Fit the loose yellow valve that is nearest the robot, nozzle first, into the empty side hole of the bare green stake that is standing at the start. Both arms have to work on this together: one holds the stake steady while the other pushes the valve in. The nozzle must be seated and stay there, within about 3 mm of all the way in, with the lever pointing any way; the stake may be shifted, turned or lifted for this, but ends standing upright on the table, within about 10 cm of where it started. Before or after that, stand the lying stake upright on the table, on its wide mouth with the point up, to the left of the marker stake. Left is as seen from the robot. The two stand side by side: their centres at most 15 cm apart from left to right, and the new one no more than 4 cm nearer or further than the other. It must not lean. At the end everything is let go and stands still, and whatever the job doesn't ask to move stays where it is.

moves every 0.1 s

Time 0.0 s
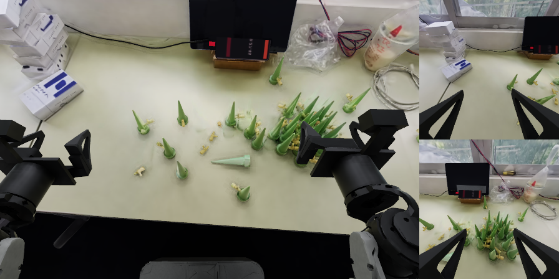C565 R556591303501534594600500499089e550584143 L430596299500537593600500500089e438584140

R494501496499495500490 L506506499496506502460
R488502491499490499490 L513513497491512505460
R486504488499488499495 L514514497489515507467
R487504487498488498500 L514513498490515506488
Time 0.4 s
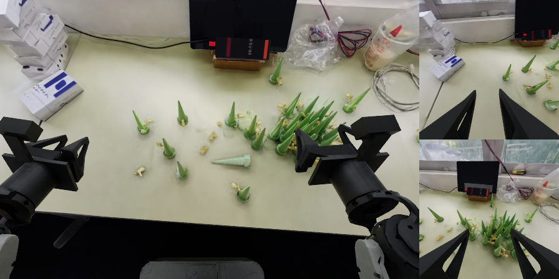C565 R552592300491535593600500510079e555583141 L433600298509547588599505487043e428584142

R486503488498487499500 L514513499490514506500
R485502488499487499500 L515514498490515506500
R487503488499488498500 L514514498490515506500
R485504488498488498500 L512514498490515507500
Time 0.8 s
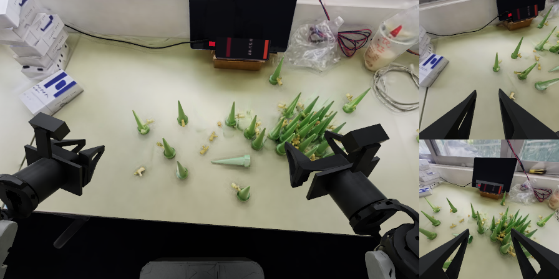C565 R546593296474537589596500528079e565581139 L440606297523560576594508466042e413583148

R485502488498487499500 L512514499490515507500
R486502488499487499500 L513513499490515507500
R487502488499488499500 L512513499490514507500
R486504488498488499500 L512513500491514506500
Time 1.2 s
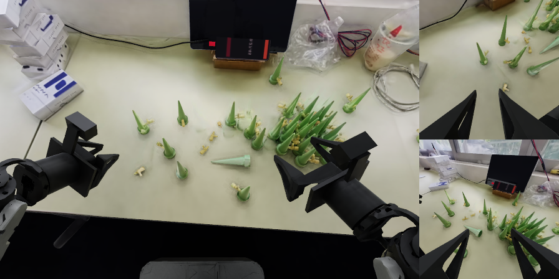C565 R539594290457539582589500546079e576578138 L447613295532575558582509443042e396580161

R486503489498487499500 L512513500491514506500
R486503489499487498500 L511513499490515507500
R487503489499488498500 L511513500490515507500
R487503490499489499500 L509511503492513507500
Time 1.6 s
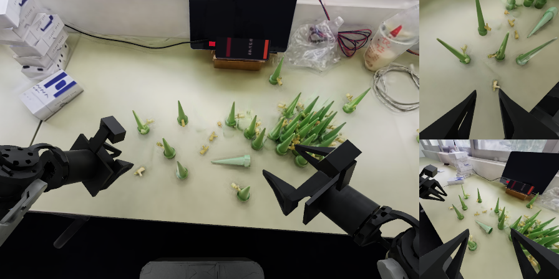C565 R532596285444541572579500561079e585576140 L453619293536585539567505426042e384577175

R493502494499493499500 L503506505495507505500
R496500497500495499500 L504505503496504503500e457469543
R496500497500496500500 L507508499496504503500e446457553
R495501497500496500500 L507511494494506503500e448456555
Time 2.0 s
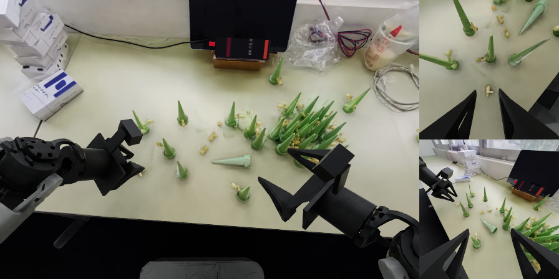C565 R530596283439542567574500567079e589575141 L459622292539587531561501421042e375571187

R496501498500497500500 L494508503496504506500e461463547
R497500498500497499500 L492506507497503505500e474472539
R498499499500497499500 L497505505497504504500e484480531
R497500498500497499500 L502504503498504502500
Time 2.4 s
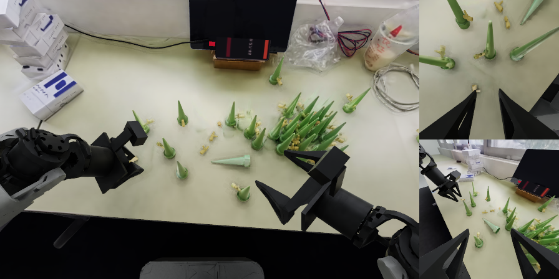C565 R529596282436542564571500570079e591574142 L457624293535590525557501418042e366562199

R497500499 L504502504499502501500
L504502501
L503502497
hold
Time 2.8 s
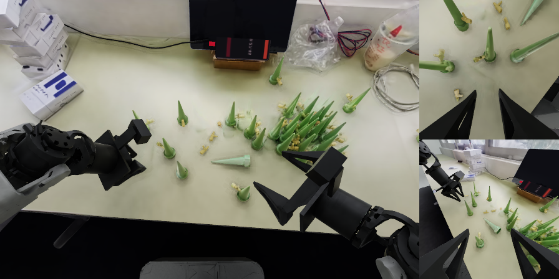C565 R528597282435542564570501571079e592574142 L459625294535591524555501417042e366561202

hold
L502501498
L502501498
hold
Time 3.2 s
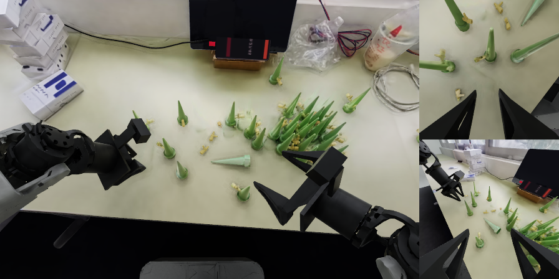C565 R528597282435542564570500571079e592574142 L459624294535591524556501417042e366561202

hold
L491502510501500498494
L481503521502499497494
L481503518
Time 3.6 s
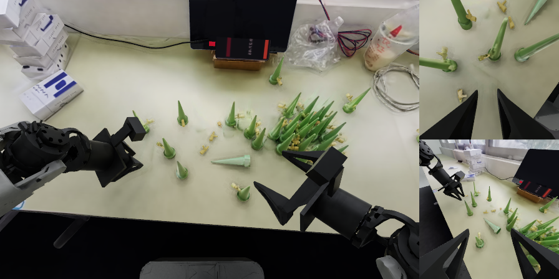C565 R528597282435542564570500571079e592574142 L455626297537590525556500417036e364559203

L481501519502499499500
L487500517502500497500e491488509
L486501517502499497500e491488509
L485500514
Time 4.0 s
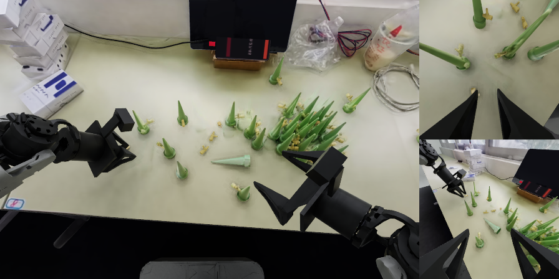C565 R528597282435542564570500571079e592574142 L451627301540588526556499417036e362556205

L489500515
L497504511501500499500
L499505509
L500506507
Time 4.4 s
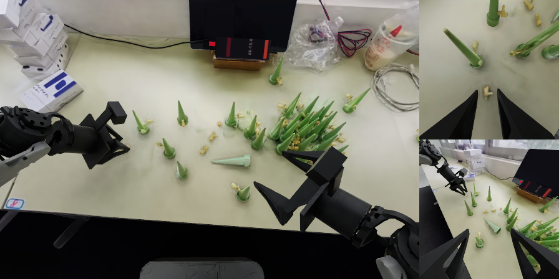C565 R528597282435542564570500571079e592574142 L446628306539587529558501418036e362555206

L504506504
L505505504e501499507
L506505504e501498508
L504502504
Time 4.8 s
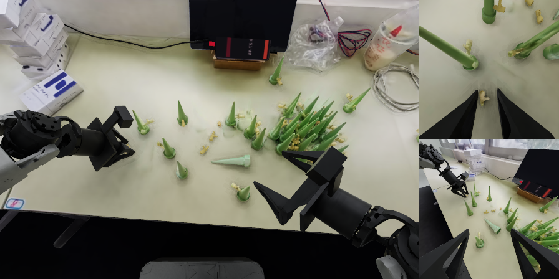C565 R528597282435542564570500571079e592574142 L449631306540588527557499418036e362556208

L501499506
L501498504
L502499502
L502499502
L502499502
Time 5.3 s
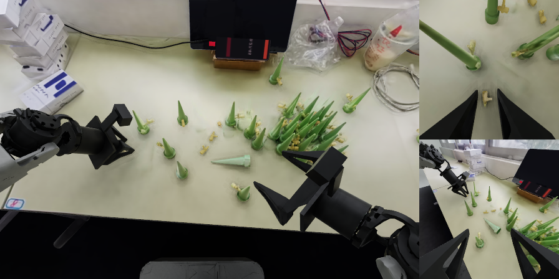C565 R528597282435542564570500571079e592574142 L448631307540588528557500418036e362555209

L501499502
hold
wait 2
L500502502
L499504504
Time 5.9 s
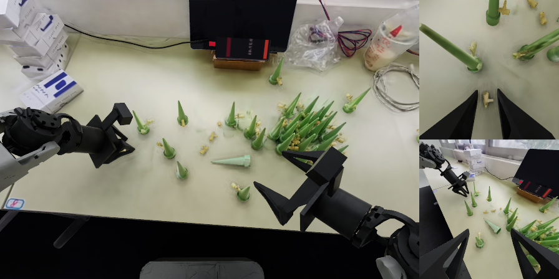C565 R528597282435542564570500571079e592574142 L448631308540587528557500418036e363556209

L499503504
L499501502501500500464
L500501499501500500464
L500501498500500500480
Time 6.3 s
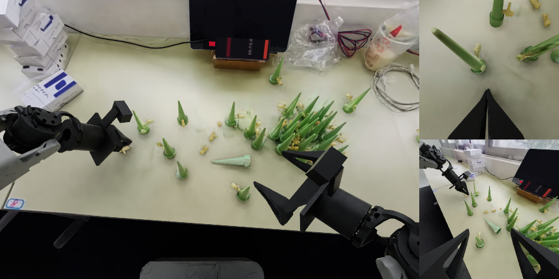C565 R528597282435542564570500571079e592574142 L448631310540587529557501418000e363556210

L500501498
L500502498
hold
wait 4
L500499500500500500536
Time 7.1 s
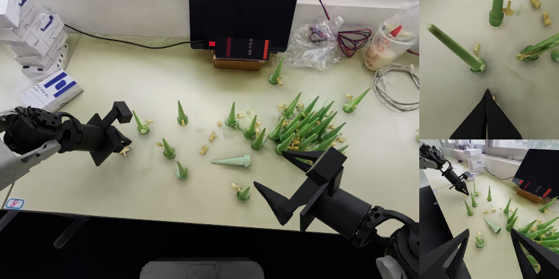C565 R528597282435542564570500571079e592574142 L448632309540587529557501418000e363556210

L500498500500500500536
L500498498500500500527
L500499497500500500507
L500500494
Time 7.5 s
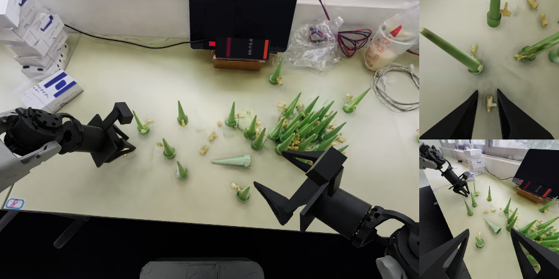C565 R528597282435542564570500571079e592574142 L449632309541587529557501418035e363556209

L499501493
L498501493e494493500
L497503497e494493503
L497503500
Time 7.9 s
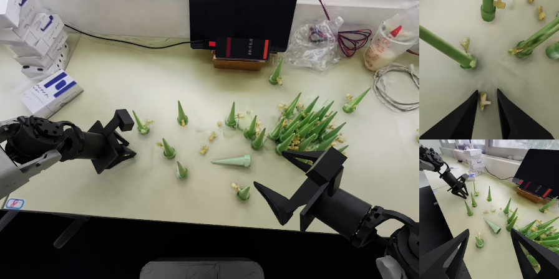C565 R528597282435542564570500571079e592574142 L449633306540587529557501418035e362555209

L498499503
L499499502
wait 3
L498500503500503500500
L497501503500506500500
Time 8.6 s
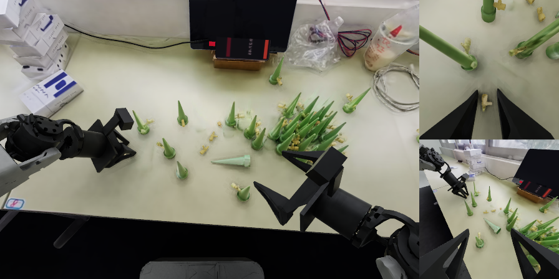C565 R528597282435542564570500571079e592574142 L449633306541587528556500417035e362554209

L496500504501504500471
L496500503501501501471
L498500501500500501485
hold
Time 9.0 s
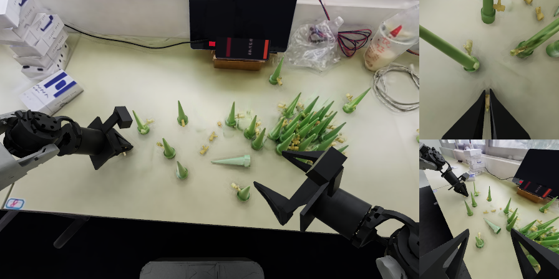C565 R528597282435542564570500571079e592574142 L448633307543586527553500415008e361553211

hold
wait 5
L505486490500505500500
L512471481500510500500
L517470475500515499500
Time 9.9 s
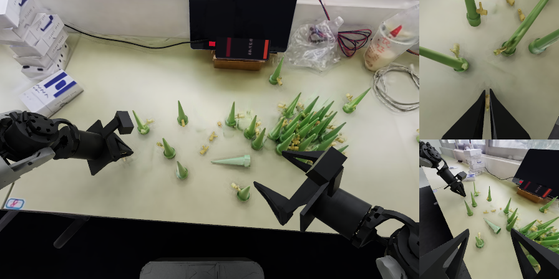C565 R528597282435542564570500571079e592574142 L451628301544587521545499410008e359550211

L517477477501516500500
L514486483502512500500
L515487480501512499500
L519486475501515499500
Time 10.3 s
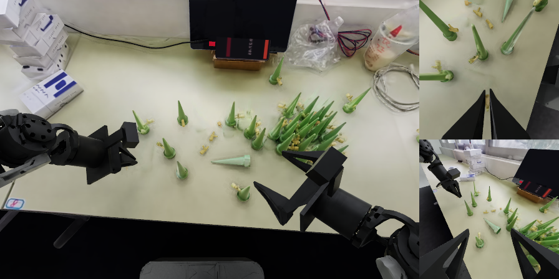C565 R528597282435542564570500571079e592574142 L457623292547588513527500404008e356547212

L516487479500512499500
L518486484501513498500
L522485481501517499500
L516490487501512499500
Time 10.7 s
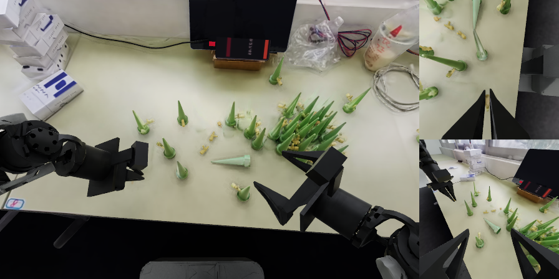C565 R528597282435542564570500571079e592574142 L464620282548588503507499400008e356545215

L521489490501512498500
L526490489502516499500
L533491488501520499500
L537490492501520497500
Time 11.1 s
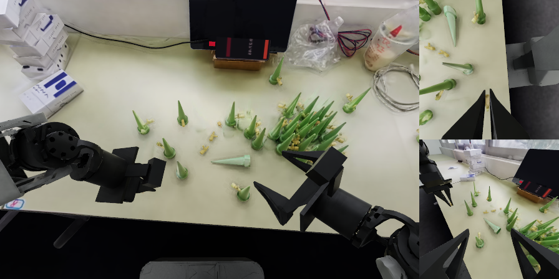C565 R528597282435542564570500571079e592574142 L472618276547588491484499401008e360546221

L537492496501520497500
L535495498501520498500
L535496498501520499500
L537494497501520498500
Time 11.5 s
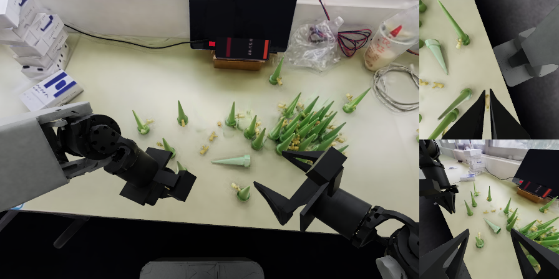C565 R528597282435542564570500571079e592574142 L485618274543587478457499410008e369550232

L537494497501520498500
L536495497501520498500
L536499497501520499500e536513525
L536502497501520498500e538513523
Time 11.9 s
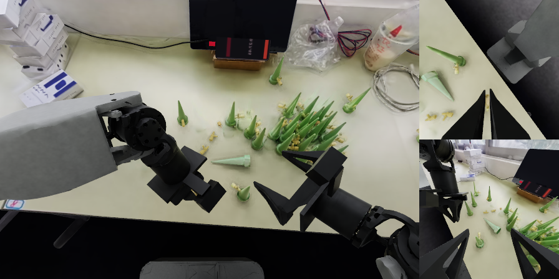C565 R528597282435542564570500571079e592574142 L497618272536588468434499425008e380553243

L528512499500514498500
L517519499499509499500
L509519504500506499500
L504516503500504500500
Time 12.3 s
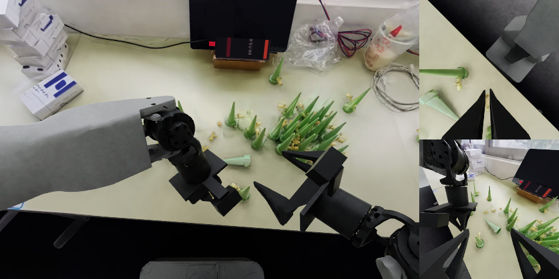C565 R528597282435542564570500571079e592574142 L503625272533587463425500433008e389557247

L505511501500503500500
L506508500
L505507499
L503506499
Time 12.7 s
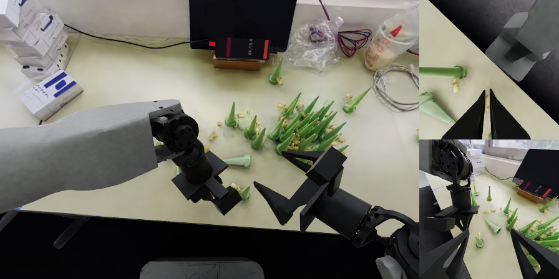C565 R528597282435542564570500571079e592574142 L503629273531587463424499435008e391558247

L502507499
L503507499
L503507499
L503504498
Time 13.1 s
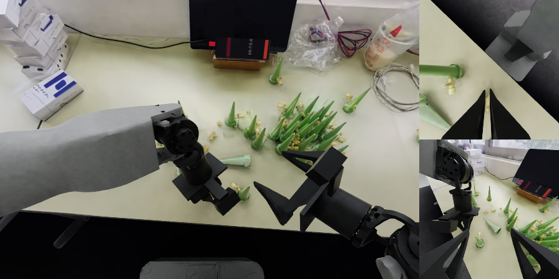C565 R528597282435542564570500571079e592574142 L503631273531587463424499435008e391558247

L503501499
L503499499
L503499500
L503499499
L503499499
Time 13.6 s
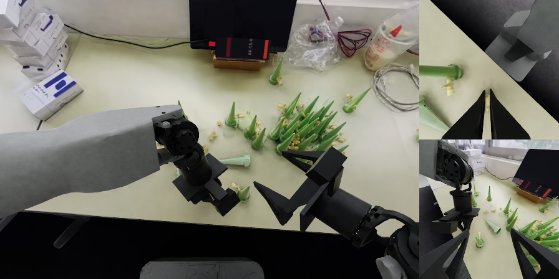C565 R528597282435542564570500571079e592574142 L503632273531587462424499435008e392559247

L502499500
hold
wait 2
L500502499
L500504500
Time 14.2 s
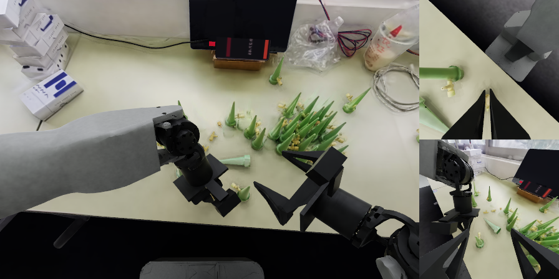C565 R528597282435542564570500571079e592574142 L504632273531587462424500435008e392559247

L500503500500501500523
L500501500500501500523
L500500500500500500514
hold
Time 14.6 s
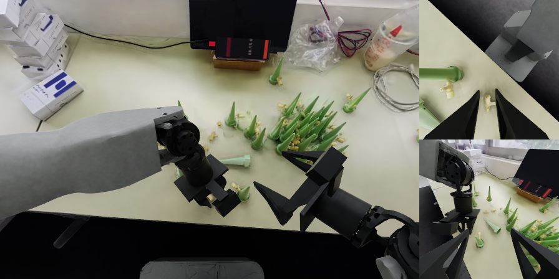C565 R528597282435542564570500571079e592574142 L504633273532587462423500436029e392559247

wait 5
L500485499
L500470498
L501461497
L499474503
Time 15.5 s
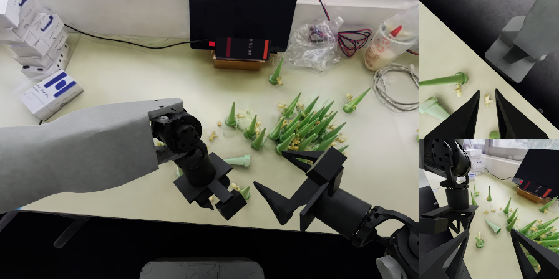C565 R528597282435542564570500571079e592574142 L505624270532587461423500436029e391557248

L491477503500494498511
L485473500498489498510
L485481495498491499506
L482492500499489498500
